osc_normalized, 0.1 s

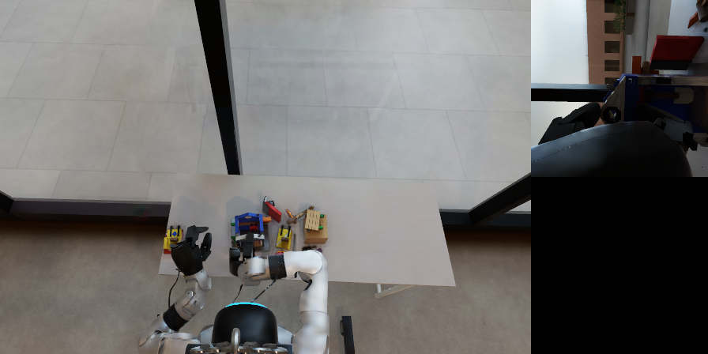R 304 2 151, 99 -10 -2, -2 -2 -100, 40, tips -21 62 130, -23 109 125, -51 43 53. L 304 127 218, 85 -44 -30, 47 34 82, 16, tips 19 70 124, 14 87 122, 47 33 51. Camera 31 -30 1110, 45 -1 -89, 0 -100 2

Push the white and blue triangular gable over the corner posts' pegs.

[0.005, 0.001, -0.001, 0.000, 0.000, 0.000, 1.00, 0.000, 0.000, 0.000, 0.000, 0.000, 0.000, 0.000, 0.000, 0.000, 0.000, 0.000, 0.000, 0.000, 0.000, 0.000, 0.57, 0.000, 0.000, 0.000, 0.000, 0.000, 0.000, 0.000, 0.000, 0.000]
